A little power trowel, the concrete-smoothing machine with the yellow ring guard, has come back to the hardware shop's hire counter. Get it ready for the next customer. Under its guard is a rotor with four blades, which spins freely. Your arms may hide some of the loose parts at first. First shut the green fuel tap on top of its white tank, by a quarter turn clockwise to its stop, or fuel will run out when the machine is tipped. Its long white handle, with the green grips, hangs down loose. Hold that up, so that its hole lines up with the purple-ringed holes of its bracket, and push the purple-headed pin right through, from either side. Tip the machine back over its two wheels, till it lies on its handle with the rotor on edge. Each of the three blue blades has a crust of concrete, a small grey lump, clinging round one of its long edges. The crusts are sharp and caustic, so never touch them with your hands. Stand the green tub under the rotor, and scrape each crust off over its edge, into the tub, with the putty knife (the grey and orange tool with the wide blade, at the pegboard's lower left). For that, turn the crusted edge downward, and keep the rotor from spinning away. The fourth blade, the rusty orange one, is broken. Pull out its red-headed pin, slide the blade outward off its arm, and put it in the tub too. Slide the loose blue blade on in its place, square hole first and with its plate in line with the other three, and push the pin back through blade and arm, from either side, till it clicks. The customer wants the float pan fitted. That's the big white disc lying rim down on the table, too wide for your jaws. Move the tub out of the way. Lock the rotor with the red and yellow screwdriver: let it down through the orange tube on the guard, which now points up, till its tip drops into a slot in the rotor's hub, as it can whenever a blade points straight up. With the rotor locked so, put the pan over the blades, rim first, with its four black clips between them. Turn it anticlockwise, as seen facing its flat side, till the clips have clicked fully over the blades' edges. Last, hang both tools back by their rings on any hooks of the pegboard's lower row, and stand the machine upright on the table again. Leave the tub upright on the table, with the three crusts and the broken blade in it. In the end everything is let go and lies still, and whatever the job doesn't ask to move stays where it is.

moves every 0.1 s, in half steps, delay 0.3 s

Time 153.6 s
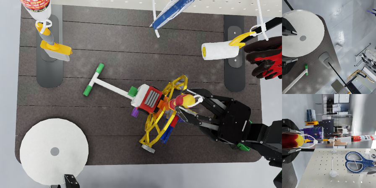C577 R551636264409498541541498591030e653624174 L491692218476550583560440553048e486631096

R501504498 L504500501
R500504500 L504498501
R498504499 L504498501
R499504497
R500504500
R500504500
R499504497
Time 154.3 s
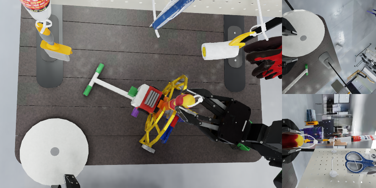C577 R551636264409498541541498591030e653624174 L492692218476550583559439553048e488631096

R498504499
R500504500
R501504498
R498504499
R498504499
R501504498
R500504500
R498504499
R499504497
R501504498
R500504500
R498504499
R499504497 L504512491519492486500
R501504498 L511522481538482473500
R500504500 L513540463538478466500e550510505
R500504500 L513538463540476467500e539514517
R498504499 L514536469543478469500
R498504499 L518536471543478466500
R501504498 L510534471540476467500
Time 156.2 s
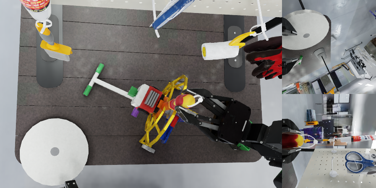C577 R551636264409498541541498591030e653624174 L494695214473530592538416539048e496632096

R501504498 L510532475540478467500
R498504499 L513534485537486460500
R498504499 L508538491533490455500
R501504498 L498540496528494452500
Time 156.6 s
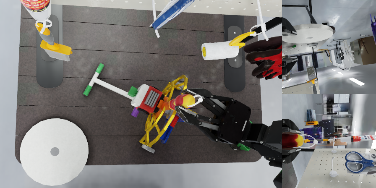C577 R551636264409498541541498591030e653624174 L496701208462508592509401512048e504636102

R500504500 L493542500525498449500
R498504499 L487536501522500454500e458516539
R499504497 L487536501519500458500e457516545
R501504498 L498518503512504479500
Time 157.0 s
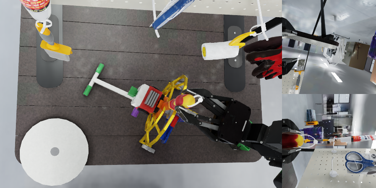C577 R551636264409498541541498591030e653624174 L499709206457500590472405487048e504639109

R500504500 L499506502
R500504500 L497502498
R498504499 L497502498
R498504499 L497502498
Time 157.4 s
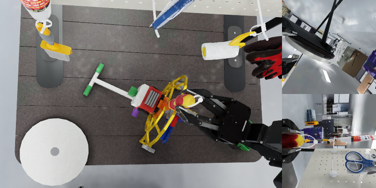C577 R551636264409498541541498591030e653624174 L498714206457500590450416477048e498642116

R501504498 L496500499
R501504498 L497500498
R498504499 L497502498
R500504500 L496502499
R500504500 L497500498
R498504499 L497500498
R499504497 L497500498
R501504498 L497502498
R500504500 L497502498
R500504500 L495502497
R501504498 L497500498
R500504500 L497500498
R498504499 L497502498
R499504497 L495502497
R501504498 L495502497
R500504500 L497500498
R500504500 L497500498
R500504500 L497502498
R500504500 L495502497
R501504498 L495502497
R499504497 L497500498
R498504499 L497500498
R500504500 L490498508488500528500
R500504500 L485496519474502555500
R501504498 L485492526474500560495
R501504498 L485490526476500556495e492508526
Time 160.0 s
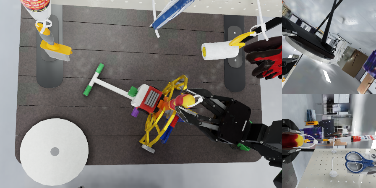C577 R551636264409498541541498591030e653624174 L497714207458500591458411481048e499642116

R498504499 L485494533483500539489e481508535
R498504499 L485496543490504525492
R501504498 L489498526495502511460
R501504498 L493500507499500504463
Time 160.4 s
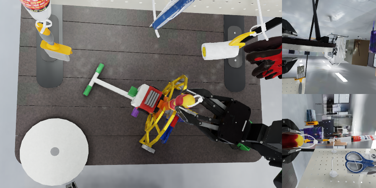C577 R551636264409498541541498591030e653624174 L494713212458500591493400497043e499643119

R498504499 L497502498499500502476
R498504499 L497500498499500502488
R501504498 L497500498499500502488
R501504498 L497500498499500502488
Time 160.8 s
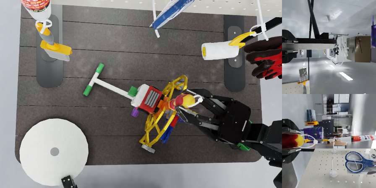C577 R551636264409498541541498591030e653624174 L493713216459500591500400500013e497644123

R498504499
R500504500
R501504498 L497500498
R501504498 L497500498
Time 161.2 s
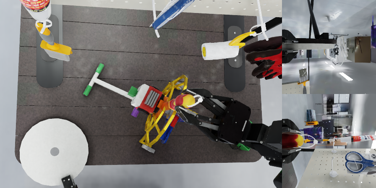C577 R551636264409498541541498591030e653624174 L493713216459500591500400500013e497643122

R500504500
R498504499
R501504498
R501504498
R500504500
R500504500
R501504498
R501504498
R500504500
R498504499
R501504498
R501504498
R500504500
R500504500
R501504498
R501504498
R500504500
R500504500
R501504498
R501504498
R500504500
R500504500 L500474500
R501504498 L500446500501500503490
R501504498 L508434498494510523490
R500504500 L514438497487518540490
R500504500 L517444497481522555490e438490506
R501504498 L521446498479526566490e426490522
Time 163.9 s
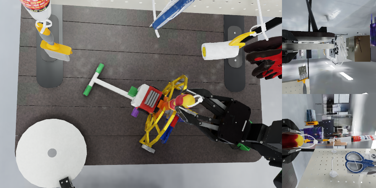C577 R551636264409498541541498591030e653624174 L492704216461500592509400504013e492642119

R501504498 L523444501480530568490
R500504500 L523448499478530567490
R500504500 L521448498476530571490
R501504498 L518444495474532580490e393442497
